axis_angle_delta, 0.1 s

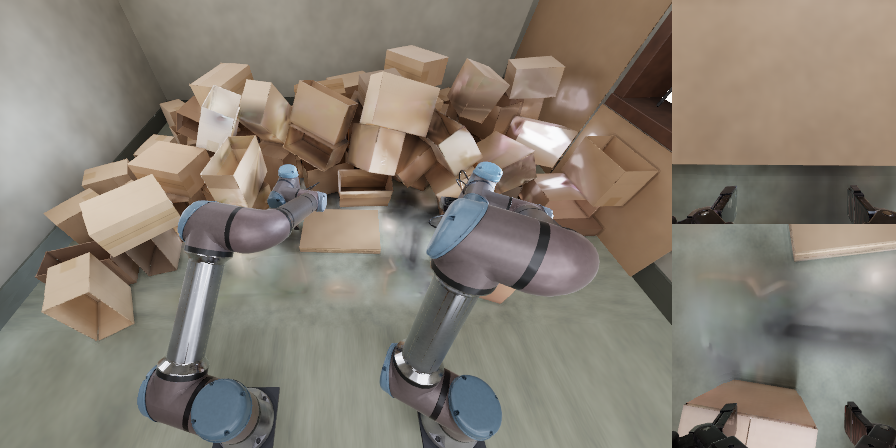R 574 -414 211, 2 10 -99, 98 -20 0, 87. L 789 212 58, 0 0 -100, -100 5 0, 88. Camera -100 6 1046, 66 2 -75, -1 -100 -3

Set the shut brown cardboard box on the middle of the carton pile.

right position: -1.1 -0.4 0.3; rotation: 0.31 -0.06 -0.95 0.4
left position: 0.0 0.0 0.0
